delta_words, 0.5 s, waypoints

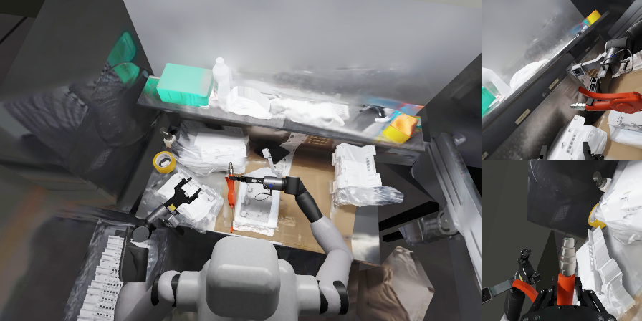R -32 1014 402, -98 15 16, 19 92 33, 25. L -190 969 351, 69 4 72, 54 64 -55, 56. Camera 1232, 0 90 43, 100 0 0

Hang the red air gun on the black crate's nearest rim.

R left 87 up 2 away 22 tipnear 12 ccw 2 tipleft 4 close 25 L left 7 down 1 near 60 tipaway 8 cw 8 tipleft 9 close 6
